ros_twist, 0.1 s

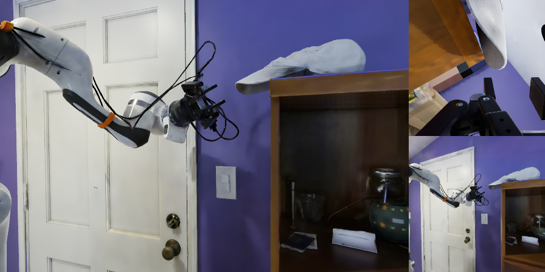R 348 -426 -10, -34 -92 20, -36 32 88, 38. Camera -161 -715 -100, 84 54 -2, 54 -84 -1

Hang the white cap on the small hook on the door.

twist: {linear: {x: 0.014, y: -0.017, z: 0.027}, angular: {x: -0.08, y: 0.25, z: 0.11}}
gripper: {position: 0.038}
